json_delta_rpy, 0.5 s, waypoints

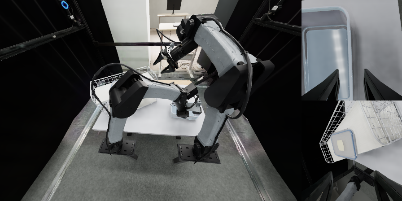R 347 4 325, 5 75 -66, -2 -66 -76, 64. L 212 -182 65, 1 -43 -90, -99 12 -7, 39. Camera -90 7 570, 63 7 -77, 8 -100 -3

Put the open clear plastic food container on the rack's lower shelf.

{"right": {"position": {"x": 0.4, "y": -84.2, "z": 27.2}, "rotation": {"roll": 5.8, "pitch": 0.6, "yaw": -14.3}, "grip": 0.80}, "left": {"position": {"x": 4.3, "y": -11.3, "z": -28.3}, "rotation": {"roll": 3.7, "pitch": -1.1, "yaw": 2.0}, "grip": 0.40}}
